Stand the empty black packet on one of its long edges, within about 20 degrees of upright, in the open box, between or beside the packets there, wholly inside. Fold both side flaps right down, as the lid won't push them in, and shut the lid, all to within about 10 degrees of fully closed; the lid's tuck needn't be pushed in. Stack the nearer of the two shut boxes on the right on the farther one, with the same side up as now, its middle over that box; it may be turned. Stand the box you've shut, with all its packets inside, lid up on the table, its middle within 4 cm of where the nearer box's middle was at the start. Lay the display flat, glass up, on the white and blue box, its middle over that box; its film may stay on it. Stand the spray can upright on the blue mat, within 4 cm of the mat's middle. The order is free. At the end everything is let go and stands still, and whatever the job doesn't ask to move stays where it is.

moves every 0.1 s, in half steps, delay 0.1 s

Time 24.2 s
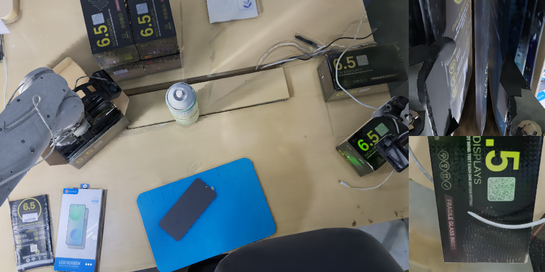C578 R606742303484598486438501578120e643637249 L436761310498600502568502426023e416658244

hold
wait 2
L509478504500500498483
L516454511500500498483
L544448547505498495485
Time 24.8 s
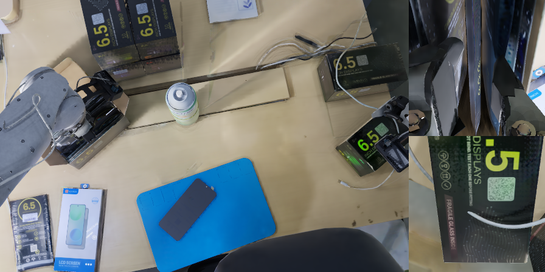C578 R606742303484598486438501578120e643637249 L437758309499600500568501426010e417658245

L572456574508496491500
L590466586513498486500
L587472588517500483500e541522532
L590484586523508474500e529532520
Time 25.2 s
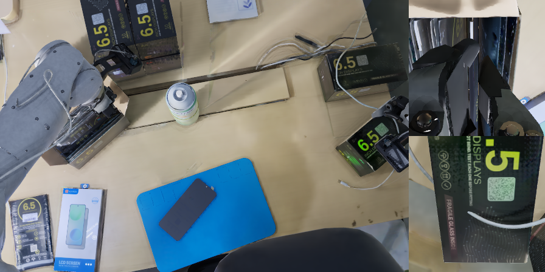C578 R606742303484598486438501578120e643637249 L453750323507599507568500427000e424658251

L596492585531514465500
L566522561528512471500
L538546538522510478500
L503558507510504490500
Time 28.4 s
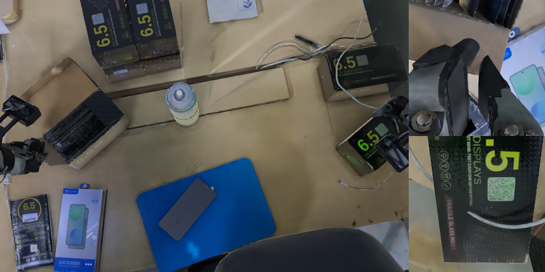C578 R606742303484598486438501578120e643637249 L417747290532592522587480455000e397659206

L461572491488498488500
L480556529493500495500
L481540545e518538554
L490516533e511526528
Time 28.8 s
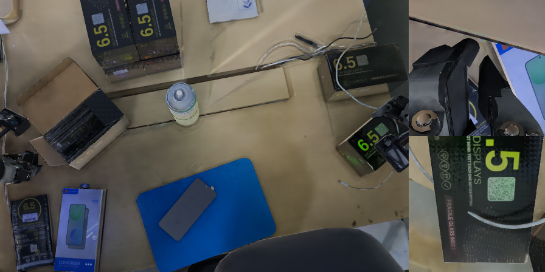C578 R606742303484598486438501578120e643637249 L411759289539591515586471458000e398663212

L494506509
L502492511
L514484521
L525476531
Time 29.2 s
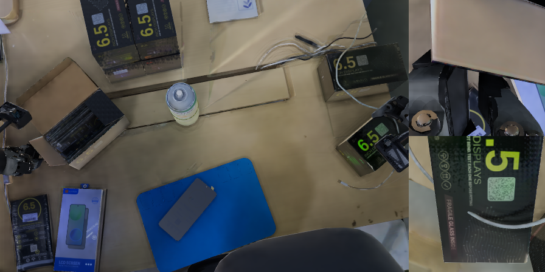C578 R606742303484598486438501578120e643637249 L411760293538591515586471458000e400666216

L526474533
L526480535
L528486538
L530494536
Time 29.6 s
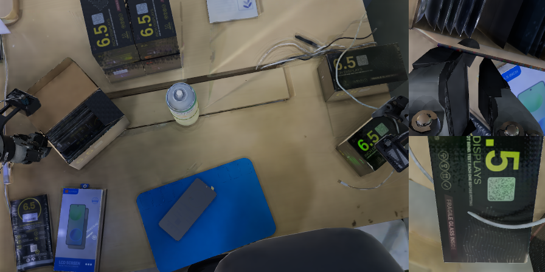C578 R606742303484598486438501578120e643637249 L417756299538591515586471458000e401666219

L528498536
L525508531
L519514528
L516520521
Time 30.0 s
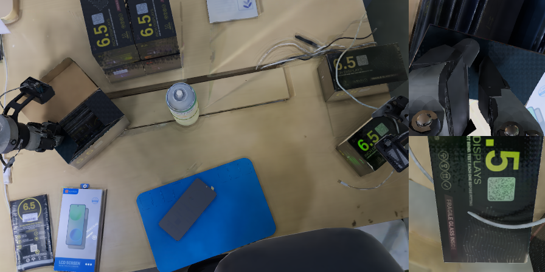C578 R606742303484598486438501578120e643637249 L423757305539591515586471458000e403667224

L513524519
L492496513506498503500
L474468507509496504500
L429476511523492506500
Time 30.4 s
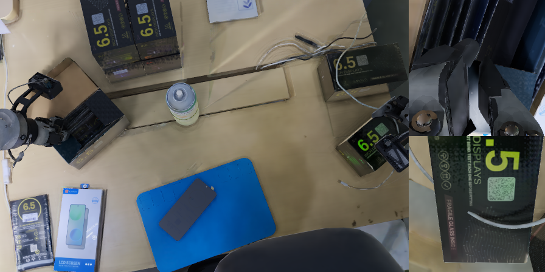C578 R606742303484598486438501578120e643637249 L425758308538591517586472458000e404669226

L394494523539490509500
L381528506543494510500e482520444
L387548497545498510500e488534453
L413554488535498509500
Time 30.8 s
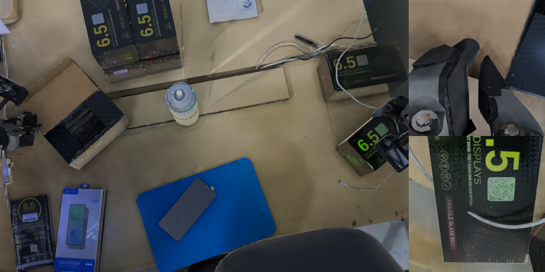C578 R606742303484598486438501578120e643637249 L407758312533583544588490454000e401669217

L438550484525502507500
L469526494513502505500
L485512493
L496498501
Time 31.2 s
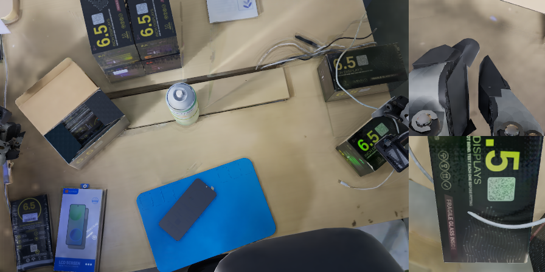C578 R606742303484598486438501578120e643637249 L397766310530577557588500453000e401674214

L496498501
L494498501
L494498501
L494498501
L494498501
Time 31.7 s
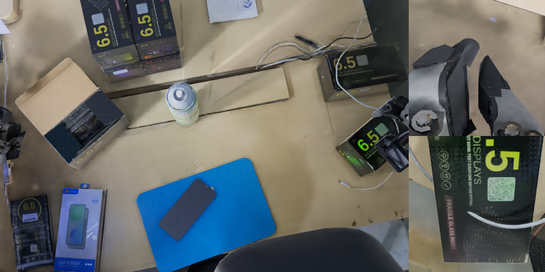C578 R606742303484598486438501578120e643637249 L397766310530577557588500453000e401674214

L496498501
hold
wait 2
L506510513
L510520524
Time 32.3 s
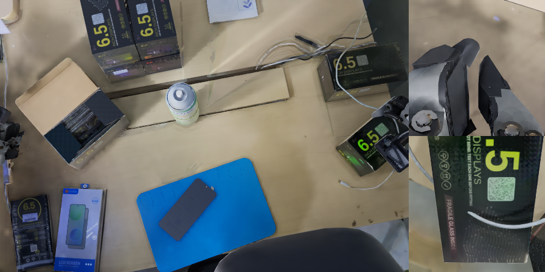C578 R606742303484598486438501578120e643637249 L396766310529577557588501453000e401674215

L520530536
L519534538
L518532534
L515528529
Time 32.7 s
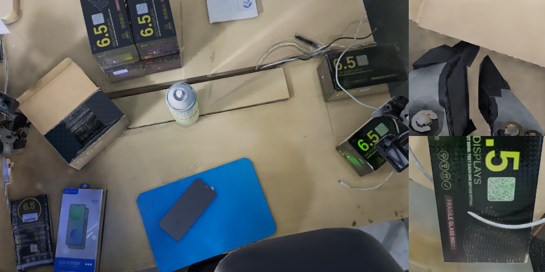C578 R606742303484598486438501578120e643637249 L398771318530576557588501453000e405679222

L509518516
L506510503
L506484501
L513462507
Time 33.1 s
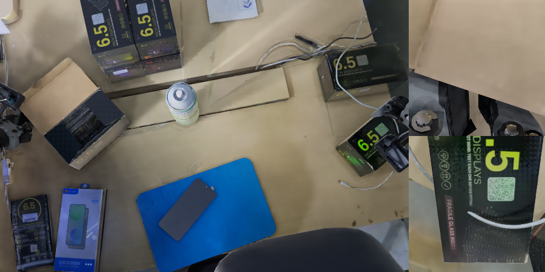C578 R606742303484598486438501578120e643637249 L400773320529577557588501453000e407681225

L520440500
L525432486
L537442466
L549454456
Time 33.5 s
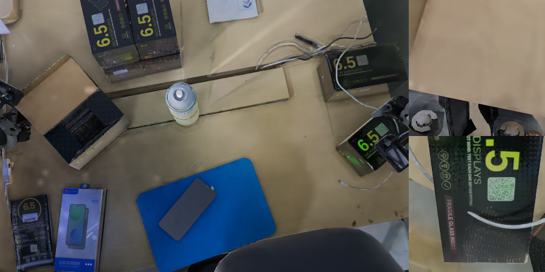C578 R606742303484598486438501578120e643637249 L403762319528577557589502454000e402674218

L561464455
L567468458
L570476462
L569484466
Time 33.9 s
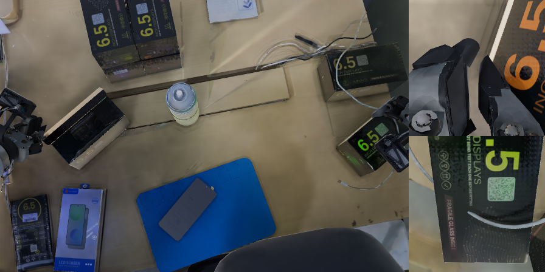C578 R606742303484598486438501578120e643637249 L414755310529577557589502454000e398667207

L566500474
L563516477
L557524480
L554524482
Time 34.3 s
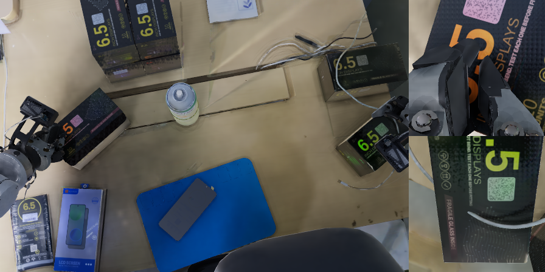C578 R606742303484598486438501578120e643637249 L426755306529576558589502454000e397666203

L535514488e501514496
L516508491e501510494
L505504497
L505502497
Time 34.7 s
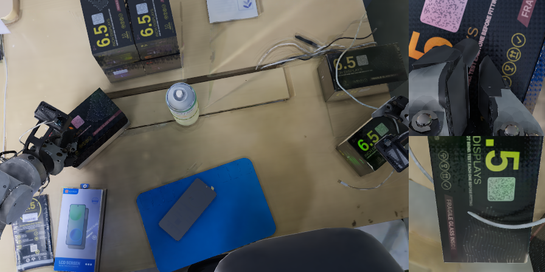C578 R606742303484598486438501578120e643637249 L431757304529576557588501453000e397667203

L503502496
L503504496
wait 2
R507518507505500495500 L511482494498500502514
R514536515508500489500 L520460490498502502507
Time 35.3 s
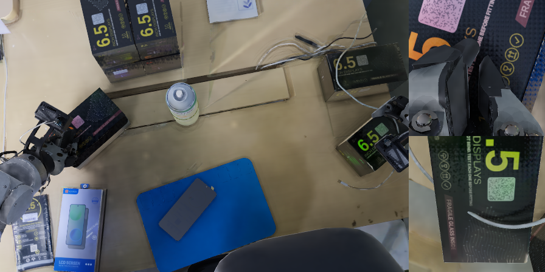C578 R607742303485598487438500578120e642637250 L432757304529577557588501453001e397667203

R517562517511500484500e473500534 L561468477493506505514
R522578524516500479500e463502546 L594490463488508510510
R524578513510498479500 L627504451484512509523
R514572503504498489500 L630510447482512509517
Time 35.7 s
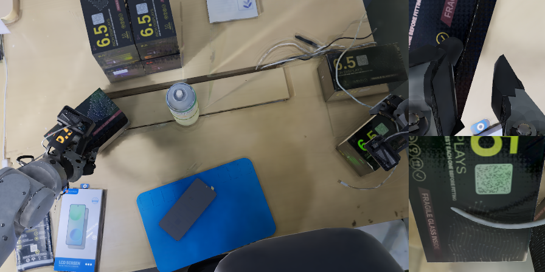C578 R610754308496600498438499578120e638638256 L445754297526583549587503451019e397667203

R506560499 L632512445482514509525
R503548496e474514530 L630512447484514511518
R502526498498500498460e476500522 L630512447484514511526e533558565
R504508499499500496460 L630512445482512509518e545564574
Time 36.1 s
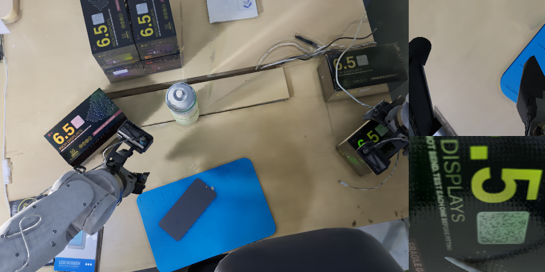C578 R611765309499600499438500578114e635642261 L469757286520591536583503444051e401673214

R502502500500500500471 L628510449482510507524
R502502500500500500486 L621510451484512509516
R502502498500500500489 L594508463489512506516
R502502498500500500489e488490508 L572506473491508504509
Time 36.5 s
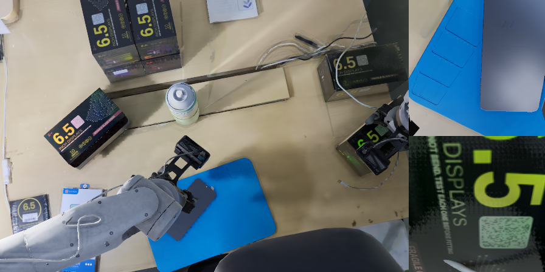C578 R611766309500600499437501578089e633641262 L494760275516596522578501438079e411684229

R502502498500500500489e488490508 L532504490497502504505
L512500500
hold
hold
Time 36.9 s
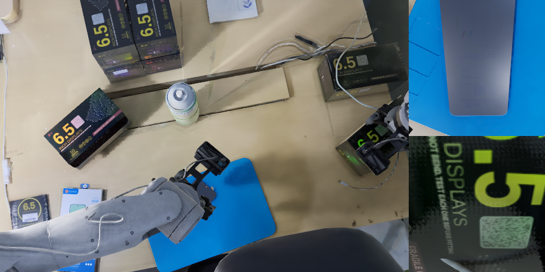C578 R611766309500600499437501578089e632640263 L500761272515597519577501436086e416687235

hold
hold
R500474500
R500448500
R495408507
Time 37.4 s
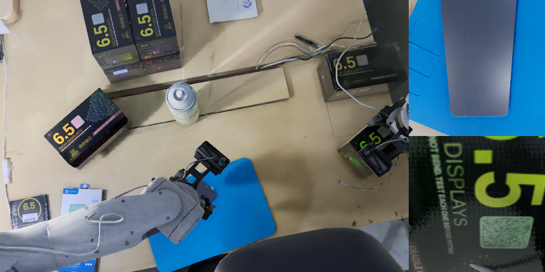C578 R612763307501600498437502578089e632638262 L500761272515597520577501436086e416687235

R493380513
R492364523e486414455
R490360531e467410459
R486404577
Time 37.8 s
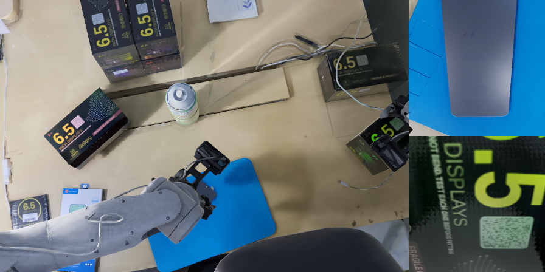C578 R612741308500600497438502578089e631627256 L500760273515597520577501436086e416687235

R476452620
R470490639e408526589
R466508638e397548593
R470518627
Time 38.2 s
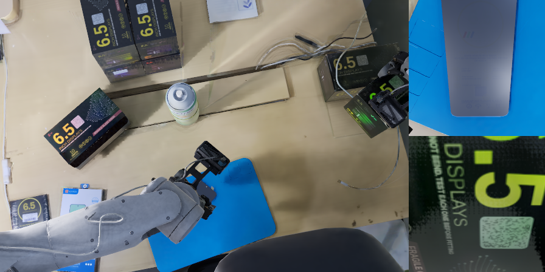C578 R607733329499600498438501579089e618626264 L500760273515597520577501436086e416687235

R470522616
R478534575
R486544540
R492528513
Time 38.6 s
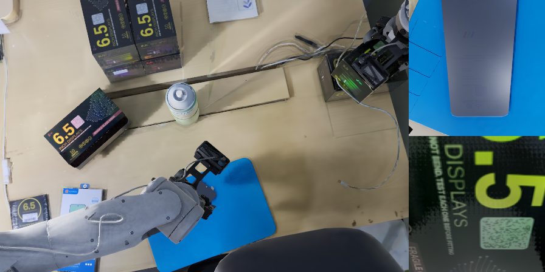C578 R604739348501600499438502578089e605639277 L500760273515597520577501436086e416687235

R492504509e485504505
R491498504e487498504
R491498502
R491498502
